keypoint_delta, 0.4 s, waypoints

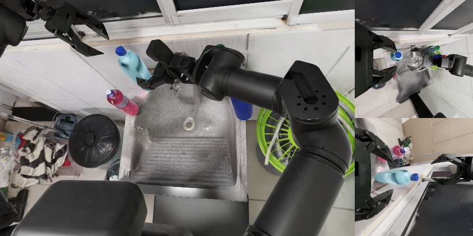R -297 727 410, -82 42 38, 42 0 91, 94. L -370 602 422, 47 87 -14, -28 0 -96, 50. Camera 948, -21 94 27, 98 22 0

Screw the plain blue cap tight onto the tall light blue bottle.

R506497498496498499502497506 L505473485490502495498502501
